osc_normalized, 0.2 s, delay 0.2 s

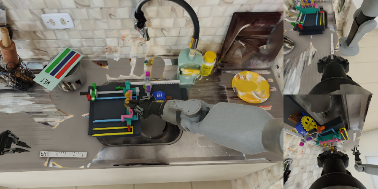R 511 -21 183, 42 76 -50, -87 49 1, 11. L 374 383 76, -2 -48 -88, -100 5 -1, 13. Camera 126 -62 952, 48 -2 -88, -4 -100 0

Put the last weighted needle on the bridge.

[0.000, -0.001, -0.032, 0.000, 0.000, 0.000, 1.00, 0.000, 0.000, 0.000, 0.000, 0.000, 0.000, 0.74]
